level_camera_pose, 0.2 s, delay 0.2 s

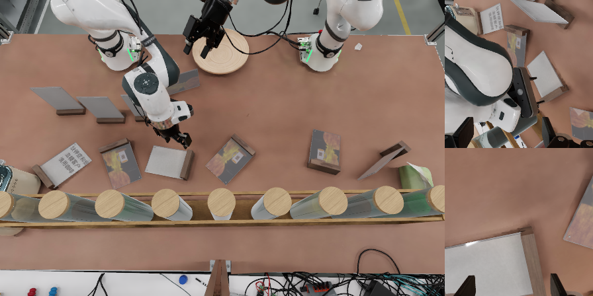R -182 903 356, 9 99 -13, 91 -14 -39, 80. L -87 609 544, -49 70 -51, 59 70 40, 76. Camera 1046, 0 94 35, 100 0 0
R454726339509599487591486461080 L478652386451570449559570540076

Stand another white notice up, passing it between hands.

R457734330509598484596488475080 L478652386451570449559570540075
